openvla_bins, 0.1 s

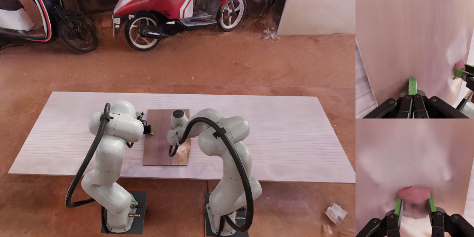R 5 157 1376, 0 54 84, 100 0 0, 45. L -197 114 1406, 65 44 61, 76 -35 -55, 0. Camera 1254, 0 -56 -83

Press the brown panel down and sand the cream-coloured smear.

128 121 135 127 128 127 14 128 128 129 128 128 128 0
